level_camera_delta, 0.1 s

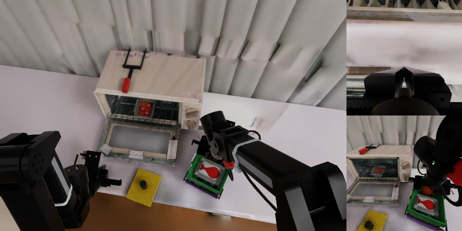R 147 712 303, 12 94 31, -94 0 35, 53. L -240 771 272, 11 67 74, -99 1 14, 0. Camera 793, 0 84 53, 100 0 0

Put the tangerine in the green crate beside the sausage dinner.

R500477500499499500501 L500500500500500500500
